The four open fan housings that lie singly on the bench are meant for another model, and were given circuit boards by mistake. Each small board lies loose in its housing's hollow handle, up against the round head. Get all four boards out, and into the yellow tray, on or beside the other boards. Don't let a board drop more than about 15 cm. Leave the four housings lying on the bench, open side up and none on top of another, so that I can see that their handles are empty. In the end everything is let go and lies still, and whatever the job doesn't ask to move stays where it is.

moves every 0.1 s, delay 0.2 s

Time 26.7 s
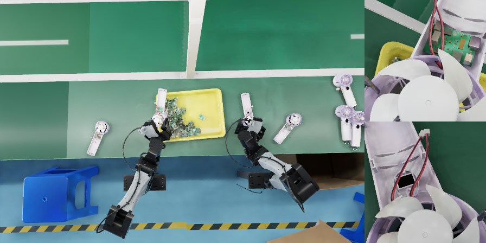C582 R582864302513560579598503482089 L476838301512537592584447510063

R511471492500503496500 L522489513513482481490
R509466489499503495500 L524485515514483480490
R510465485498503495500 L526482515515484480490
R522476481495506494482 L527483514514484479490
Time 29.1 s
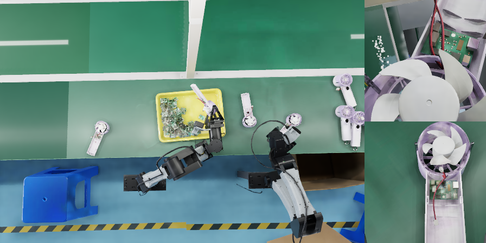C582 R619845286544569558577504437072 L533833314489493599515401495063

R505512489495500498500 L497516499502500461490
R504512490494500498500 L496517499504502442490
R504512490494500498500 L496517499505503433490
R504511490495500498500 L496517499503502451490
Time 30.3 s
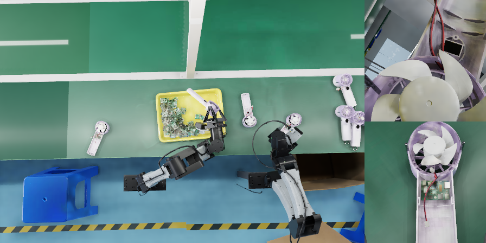C582 R620845285544569557577504436072 L534833314488493599440421487063

R504509492496500498500 L497518499497498505490
R503505494 L496518499497498505490
R502502497 L496518499497498505490
R501500498 L496518499497498505490
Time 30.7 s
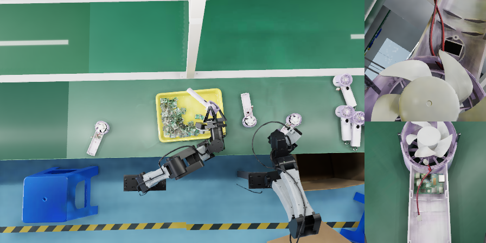C582 R621848283545571555577500437072 L534833314488492599440421487063

R501501498 L496518499497498506490
R501501498 L496518500497498506490
R501501499 L497519500496498506490
L497519500496498506490
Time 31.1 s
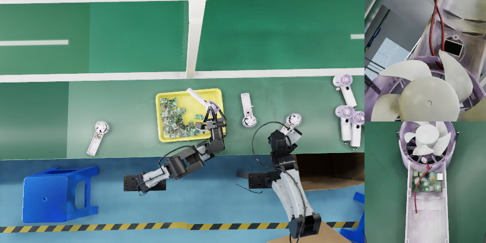C582 R621848283545571555578500437072 L534833314488492599439422486063

L497519500496498506490
L497519500496498507490
L497518500496498507490
L497518500496498507490
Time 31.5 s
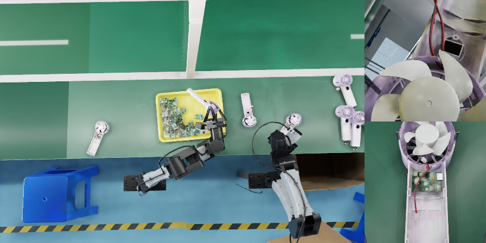C582 R621848283545571555578500437072 L534833314488492599439422487063

L497518500496498507490
L497518499497498507490
L496518499497498506490
L497516500497498506490
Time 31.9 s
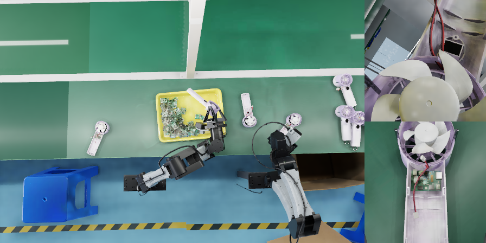C582 R621848283545571554578499437072 L534834314488493599439422487063

L497513499497498505490
L497512499497498505490
L497512499497498505490
L497512499498499505490
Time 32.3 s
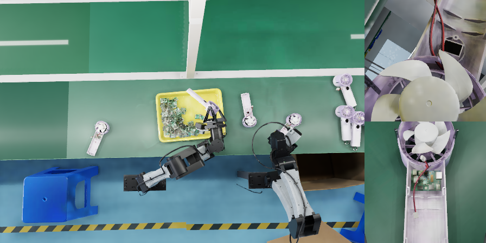C582 R621848283545571554577500437072 L534835314488493599440421487063

L497511499498499504490
L497511499498499504490
R503509503 L497511499495497527490
R505518506 L497511499492496550490
R505529507500501501500 L497511499490494569490
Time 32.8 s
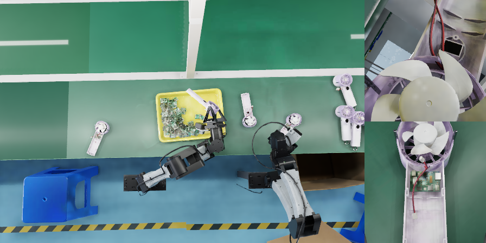C582 R621849283545571554577499437072 L534835314488493599443419487063

R502532510 L497511499489494579490
R498529511503499502500 L484510497488498569490
R497522513505498503500 L470510494487502555490
R496512514506498503500 L457507492487504541490
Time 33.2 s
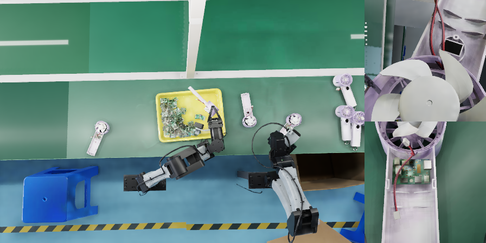C582 R624860282548572550576495435072 L534835314488494599500400494063

R496505514506499503500 L455499493489505529490
R495503512505498503500 L454499495491505523490
R496503509504499503500 L467507496492504519490
R496504506503498503460 L467511495492505519490
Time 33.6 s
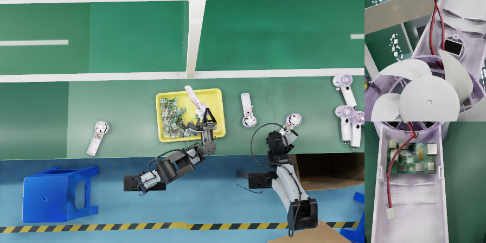C582 R624864284548571552576496435072 L520834311493501600531405503063

R496504505502498503460 L464511494491505519490
R496504504501499502473 L454509492490505520490
R497504504500499502486 L464505494493503516490
R497503503500499502486 L465507493492504516490
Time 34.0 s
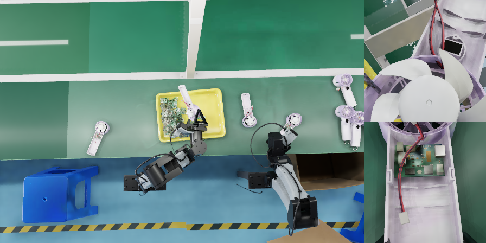C582 R624865284548570553576498435041 L509835309497508600544411508063

R497502502500499502486 L463514492491505519490
R497503501 L452516490489505521490
R497503501 L463512492492504517490
R497503501 L466513491491505517490
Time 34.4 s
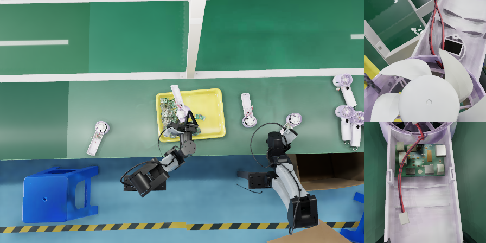C582 R624865285548570553576498435040 L498835307500513599554417511063

R497503501 L465517490490506519490
R497503501 L454519488489506521490
R497503501 L465517490491505518490
R497495501 L467520489490506518490
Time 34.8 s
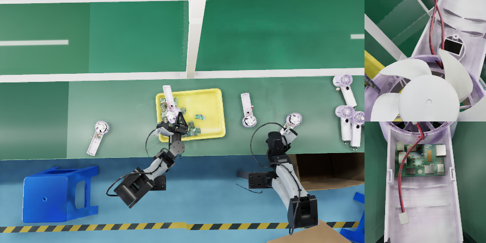C582 R624865285548570554576498435040 L486834305502518598563423513063

R497488500 L466524489488507520490
R497481500 L456525486487507521490
R498481501 L468521488489506517490
R499473503 L472526487488508518490
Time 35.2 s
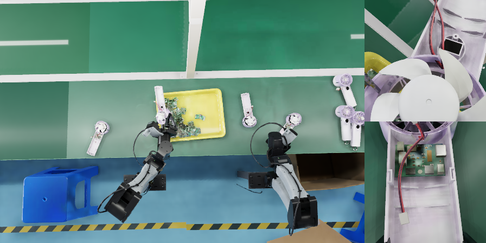C582 R623864284546571553576499436040 L474835304501524597572432516063

R500467502 L469531486486509519490
R501459503 L459531484485508520490
R501466503 L472525486488508516490
R501473500 L478527486487510516490
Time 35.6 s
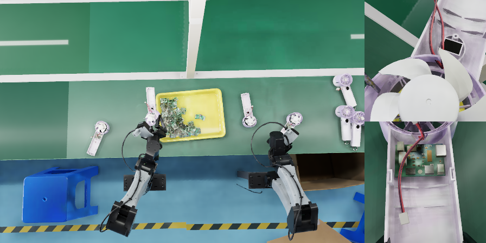C582 R623857285545571554577500436040 L461837302499530595580444519063

R502478497 L476530486486511517490
R502474499 L465529485487510517490
R501475501 L477520488491510514490
R501481502 L482520489492513513490
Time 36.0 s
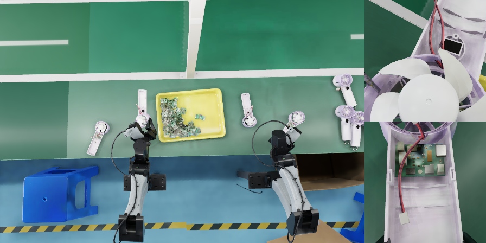C582 R623851285545572553577499436040 L449842299496540591588457523063

R501487501 L481520490492514514490
R501488502 L469520489491511516490
R501487503 L480515492493511513490
R501487504503501500490 L482513495494513515490
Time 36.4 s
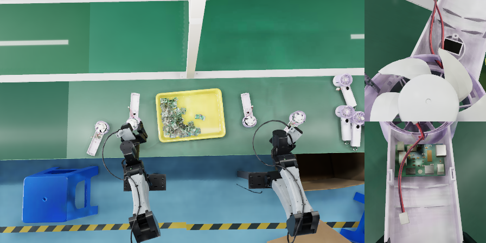C582 R623850284545573552577498436040 L438848295495548588593469522063

R501486505504500500490 L478513496495513517490
R501486505504500500490 L475512497496511517490
R501486505504501500490 L477514498496512519490
R501486505504501499490 L481515500496513521490
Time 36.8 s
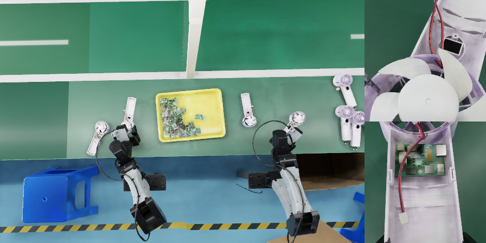C582 R623850284545573552577498436040 L430856292496558581596481518063

R501486505504501499490 L484512502499510518490
R501486505504501499490 L487511503501507513490
R502486505504501499490 L491507504503505509490
R502486505504501499490 L494507502504503506490
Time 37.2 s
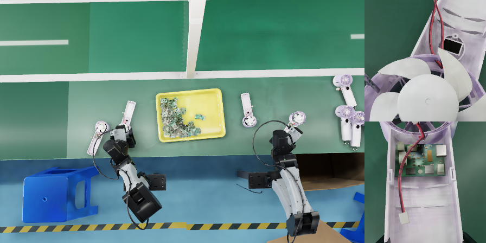C582 R622850284545573552577498436040 L426862291495563578599494510063

R502486505504501499490 L498504500503503504528
R501486505504501499490 L500503499503502503528
R501486505504501499490 L501490497502502502519
R502486505504501499490 L502481494
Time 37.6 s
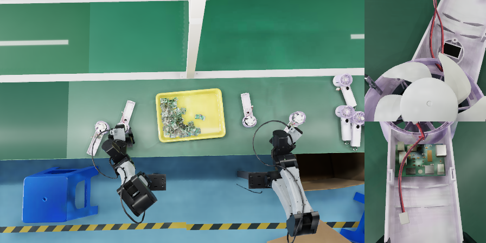C582 R622850284545573552577498436040 L424863293494560580600499509089

R502486505504501499490 L503469490
R502486505504501499490 L503462488
R501486505504501499490 L506470484496501497500
R501486505504501499490 L497485477492505494483
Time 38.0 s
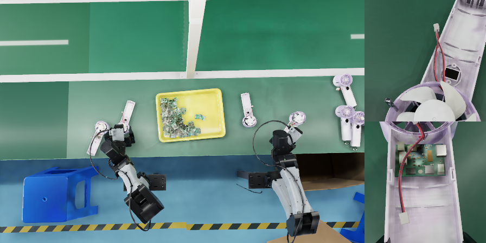C582 R622850284545573552577498436040 L423850293491555583600504509089

R502486505504501499490 L487496473489509493483
R502486505504501499490 L483500474489511494490
R501486505504501499490 L486505476491517496500
R501486505504501499490 L487510475492521496500
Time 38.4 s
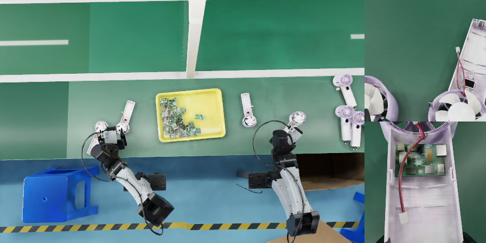C582 R622850284545573552577498436040 L414842287491559580600503509073

R502486505504501499490 L483510475494522498500
R502486505504501499490 L482509476495523498500
R501486505504501499490 L485509477496523498500
R501486505504501499490 L488507478497522498500
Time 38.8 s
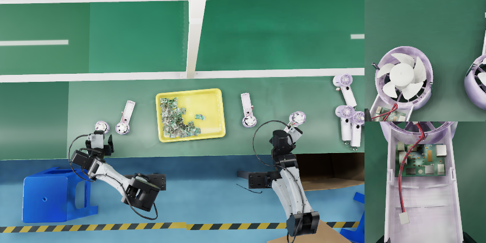C582 R622850284545573552577498436040 L402845280503567574600501495073

R501486505504501499490 L498506483499517497500
R502486505504501499490 L503504485499515496500
R502486505504501499490 L505503486499513495500
R502487504504501499490 L500502487499511494500
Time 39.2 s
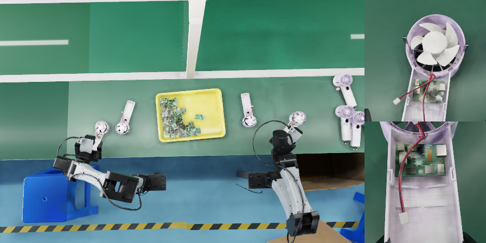C582 R622850284545573552577498436040 L394846275512570570598504478073

R502489503503501499490 L501504487499509494500
R502490503503501499490 L505504488498507493500
R502490503 L507505489498506493500
R502490503 L507505489498505493500
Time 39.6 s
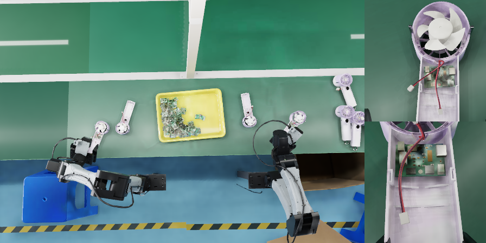C582 R622849284545573552577499436040 L389846273517571569595506470073

R502490503 L506505489497505492500
R502490503 L506505489497504492500
R502490504 L507505489497504492500
R502491503 L510505490498502492500
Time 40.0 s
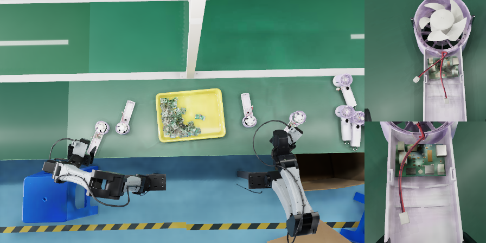C582 R622849284545573552577499436040 L386846272520571567594506465073

R502494502 L512505492498502492500
R502496500 L513504493498501492500
R502496500 L513504494498501492500
R502496501 L513504494498500492500
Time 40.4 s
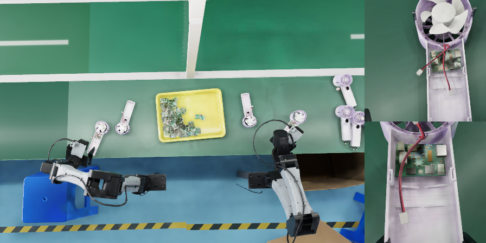C582 R622848285544572553577500436040 L386846271521572566593506464073

R502496501 L512504494498500492500
R502496501 L512504495499500492500
R502496501 L512504495499500492500
R502496501 L512504495499500491500
R502496501 L512504495499500492500
R502497501 L512504495499500492500
R502498500 L512504495499500492500
L512504495499500492500
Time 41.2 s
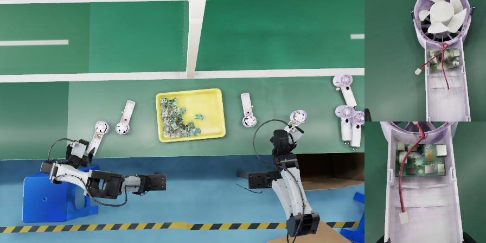C582 R623847285545571554577500436040 L386847270521572566593506463073

L512503495499500492500
L511503495499500492500
L509502496499500494500
L507502498499500495500
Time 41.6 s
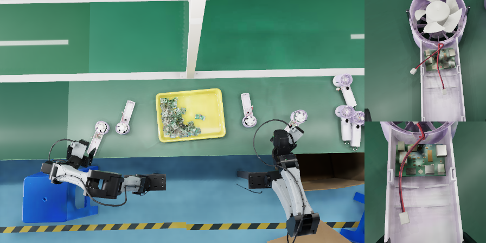C582 R623847285545571554577500436040 L387847270524572565593503463073

L506501498499500496500
L506501498500500497500
L505501498500500497500
L505501498500500497500
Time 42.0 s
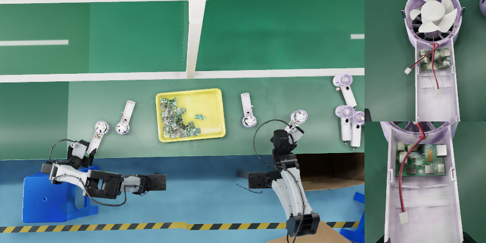C582 R623846285546571554577500436040 L388847270525572565593502463073

L505501498500500497500
L505501498499500496500
L505501498499500496500
L505501498500499496500
L505501498500499497500
L505501498500500497500
L505501498500500497500
R487496502503499503490 L506511501500499497500
R475491504506499506490 L508520503500499497500
R462488506508499509490 L508528504500499497500
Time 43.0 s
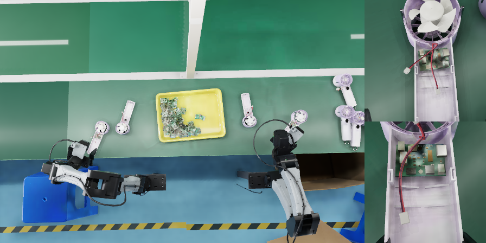C582 R623846285546571554576500435040 L388847269525572565593502463073

R458487506510500510490 L507530503500498496500
R459489505509503510490 L504529504500498497500
R473494501506505508490 L504521504
R474496502506505508490 L504518504
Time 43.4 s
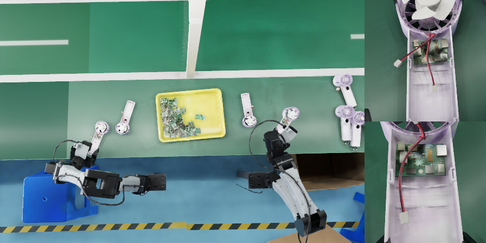C582 R608841288535568564580514442040 L389855269525572565593500464073

R470496502507505508490 L505516503
R460493504509503509490 L506518503
R470493504507503507490 L507515503500499497500
R472495504508505508490 L507513503500499497500
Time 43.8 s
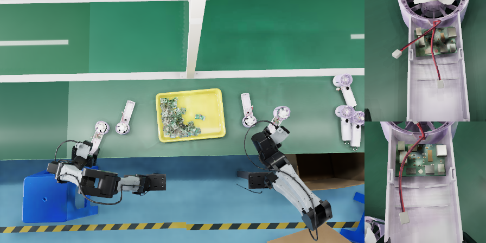C582 R597840289529567568579523443040 L388860270524572565593502464073

R470494505509504508490 L507511502500500497500
R460494506510502509490 L507511502500500496500
R469495506508503508490 L508510502500500496500
R469494507509503508490 L509509502500500496460
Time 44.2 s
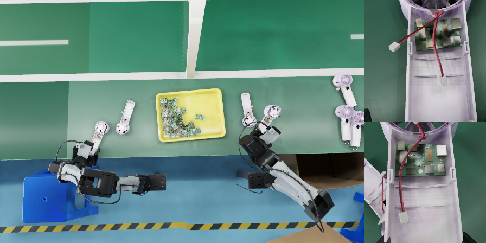C582 R586840290525565572577532445040 L388862270523572566594502465073

R465494507510503509490 L509508502500500497460
R457495508511501509490 L509508502500500496473
R467496507509502508490 L509507502500500496487
R468496507509502508490 L509506501500500496487
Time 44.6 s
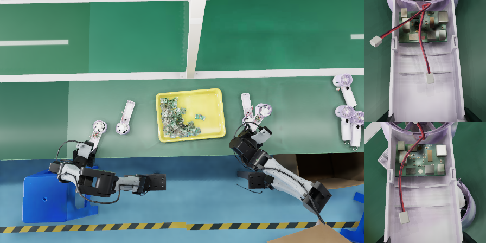C582 R574839292519561576574542448040 L388864270523572566594502465040

R464495507510502508490 L509506501500500496487
R456496507510501509490 L509506502500500496490
R466497506508501507490 L509506502500500496490
R467497506509501507490 L509506502500500496490
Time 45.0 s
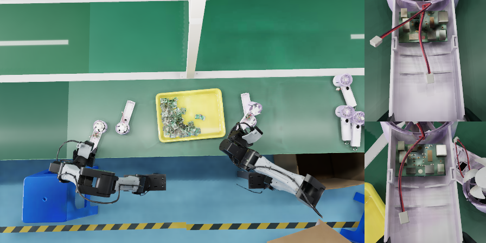C582 R562838294514557581570552451040 L388864270523572566594502465040

R464497506510501508490 L509506501500500496490
R456498507510500508490 L509506501500500496490
R465499505508500507490 L509506501500500496490
R466498506509500507490 L509499501499500496490
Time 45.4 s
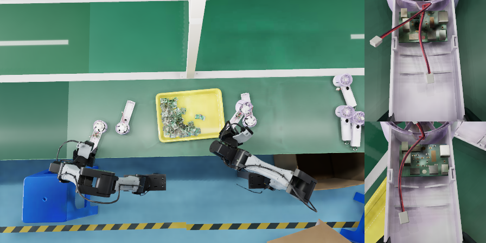C582 R551837296510551585566561456040 L388864270523572566594503465040

R463498505510500507490 L508492501499500496490
R455499506510500508490 L508485501499500496490
R464500504508500506490 L508484501499500496490
R465500504509500507490 L505474501
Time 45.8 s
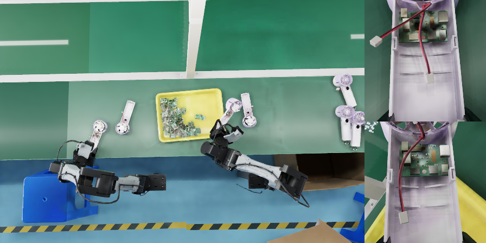C582 R539837298505545589561569462040 L389864270524571566594501465040

R464500504509500507490 L503464501
R456502505510499508490 L503455501
R464502503508499506490 L504461501
R465501503510499508490 L507464500
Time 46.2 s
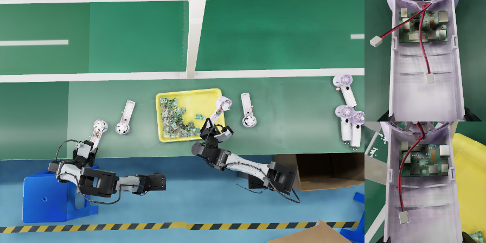C582 R527837300501538592555577468040 L388858270525572565593500464040

R467500503511499508490 L508469500500499497490
R469501502510499507490 L507472500
R471502501511498508490 L506477501
R474500501511498509490 L506482501
